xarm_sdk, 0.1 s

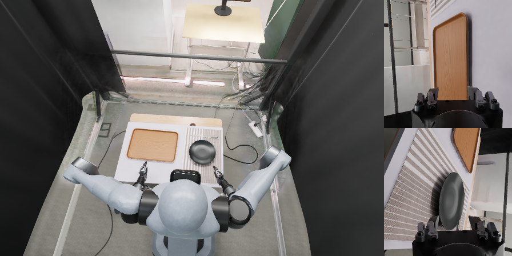R 318 -176 112, 78 41 -47, 41 22 88, 60. L 318 300 99, 88 -1 -47, -47 0 -88, 59. Camera -84 -15 1417, 48 1 -88, 7 -100 3
right.set_servo_cartesian([318.3, -175.6, 112.3, 117.8, 0.2, 117.9])
right.set_gripper_position(567)
left.set_servo_cartesian([317.5, 300.3, 99.5, -117.8, 0.0, -90.3])
left.set_gripper_position(554)

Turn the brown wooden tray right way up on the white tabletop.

finish()
